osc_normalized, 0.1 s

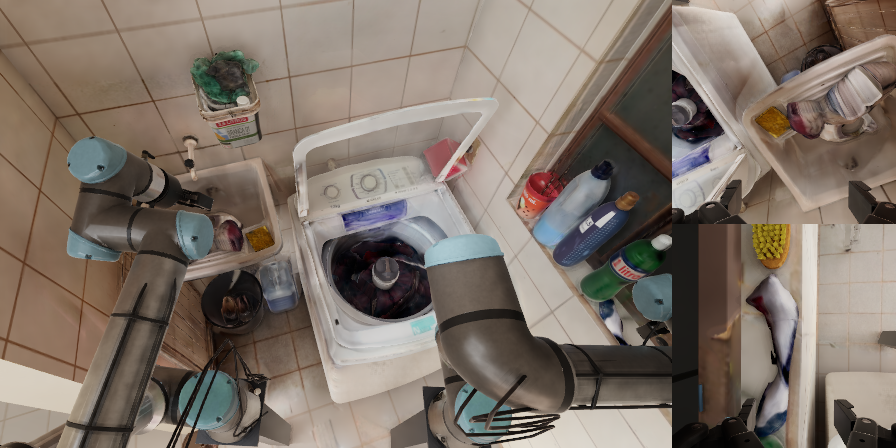R 180 -715 932, 7 -20 -98, -33 92 -21, 67. L 401 385 1059, 41 -9 -91, 18 98 -1, 87. Camera -105 14 1737, 56 2 -83, 4 -100 0

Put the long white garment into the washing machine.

[-0.007, -0.015, -0.023, 0.006, 0.002, 0.000, -0.54, 0.017, 0.025, -0.020, -0.002, 0.008, -0.026, -0.99]
